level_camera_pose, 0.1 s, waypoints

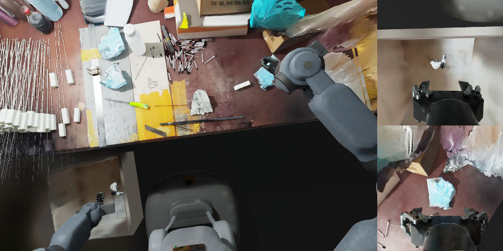R 309 802 255, 13 96 24, 67 9 -74, 103. L -462 1321 -300, -16 99 -3, 14 0 -99, 76. Camera 1646, 1 100 10, 100 -1 0
R577700314513596524567509426103 L385830175484599497514500401076

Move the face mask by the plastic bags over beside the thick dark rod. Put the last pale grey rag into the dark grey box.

R577701314513596525567510427103 L392819178492599507520509402081
